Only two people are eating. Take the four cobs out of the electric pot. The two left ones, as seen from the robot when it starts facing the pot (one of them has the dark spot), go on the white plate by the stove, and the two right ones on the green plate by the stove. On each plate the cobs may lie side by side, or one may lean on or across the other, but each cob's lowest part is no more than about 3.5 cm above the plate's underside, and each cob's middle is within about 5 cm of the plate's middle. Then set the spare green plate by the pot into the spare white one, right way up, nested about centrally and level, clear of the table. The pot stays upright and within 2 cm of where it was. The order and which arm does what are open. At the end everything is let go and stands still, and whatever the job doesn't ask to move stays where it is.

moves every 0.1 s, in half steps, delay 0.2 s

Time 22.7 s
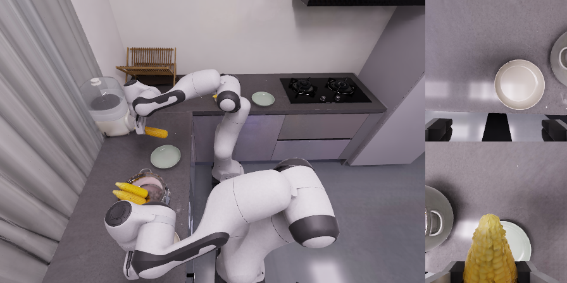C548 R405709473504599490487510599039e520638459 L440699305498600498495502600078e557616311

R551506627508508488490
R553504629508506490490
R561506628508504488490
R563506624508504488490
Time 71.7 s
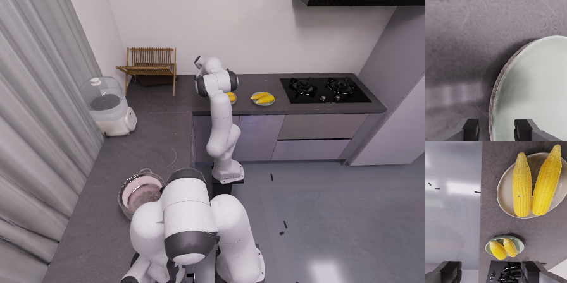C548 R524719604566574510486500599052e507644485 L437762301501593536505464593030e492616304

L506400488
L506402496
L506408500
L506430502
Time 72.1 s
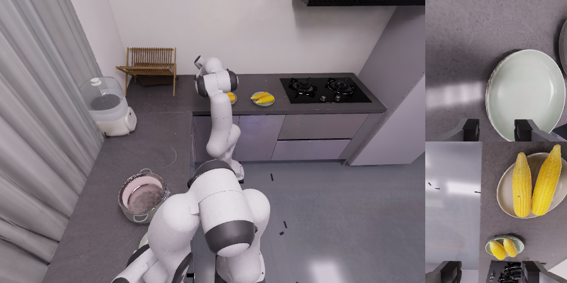C548 R524719604566574510486500599052e507644485 L437740299501593536505464593030e513610306

L506444500
L504474500
L502492500
L504502500
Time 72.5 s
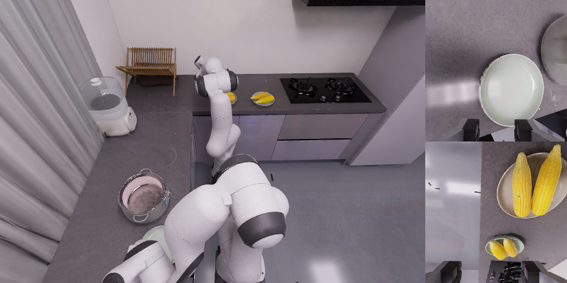C548 R524719604566574510486500599052e507644485 L437730299501593536505464593030e524608309

hold
hold
hold
hold
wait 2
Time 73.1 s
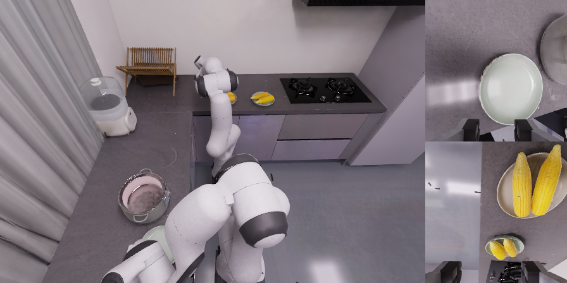C548 R524719604566574510486500599052e507644485 L437731299502593536504464593030e524608309

hold
hold
hold
hold
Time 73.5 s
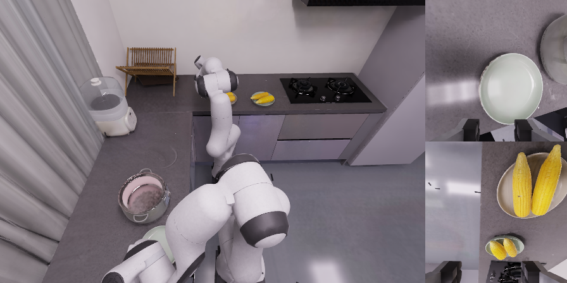C548 R524719604566574510486500599052e507644485 L437731299502593536504464593030e525608309

hold
hold
hold
hold
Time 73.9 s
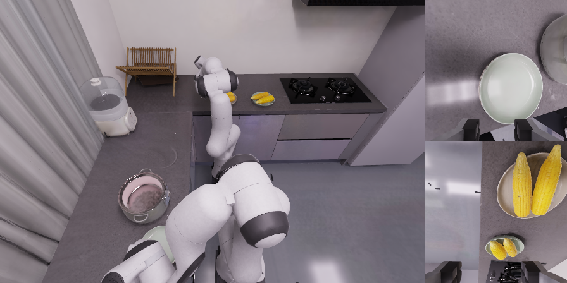C548 R524719604566574510486500599052e507644485 L437731299502593536504464593030e525608309

done
